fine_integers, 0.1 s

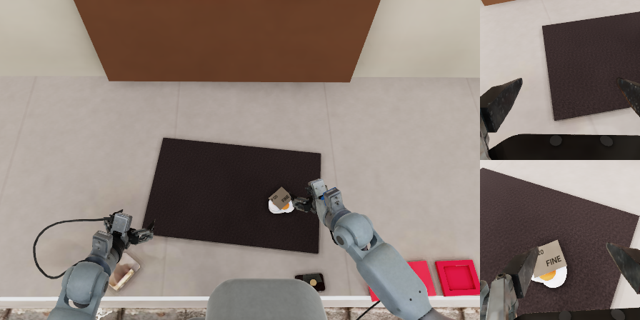R 539 -161 131, 69 34 -64, 43 -90 -2, 78. L 422 337 191, 79 -20 -58, -26 -96 -3, 101. Camera -7 32 1353, 47 0 -88, 1 -100 0
53944,-16093,13131,-26085,-5838,-12216,7779,42172,33736,19116,26832,-3850,13951,10140

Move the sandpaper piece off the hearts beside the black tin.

54347,-14788,11131,-26618,-7594,-10309,7649,42172,33736,19116,26832,-3850,13951,10140
